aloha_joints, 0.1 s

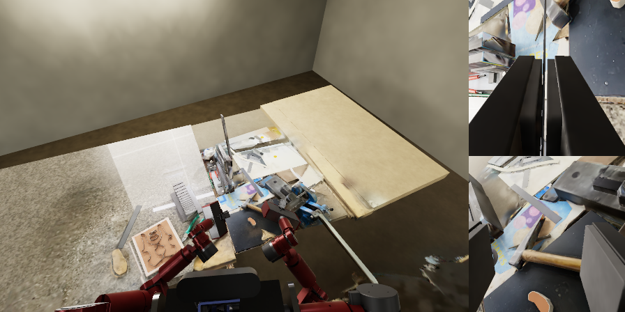R joints 125 -111 52 97 -29 -91 -120, 496 -233 249, 84 1 -55, -26 -87 -41, 42. L joints -108 -117 148 -85 22 74 24, 512 4 177, 64 -40 -66, -77 -24 -60, 2. Camera -94 -40 1230, 68 -2 -73, -7 -100 -4
[-1.881, -2.044, 2.584, -1.485, 0.377, 1.293, 0.423, 0.03, 2.174, -1.945, 0.907, 1.701, -0.511, -1.592, -2.087, 0.54]

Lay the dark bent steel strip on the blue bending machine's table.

[-1.881, -2.044, 2.584, -1.485, 0.377, 1.293, 0.423, 0.00, 2.251, -1.967, 0.847, 1.609, -0.419, -1.615, -1.912, 0.52]
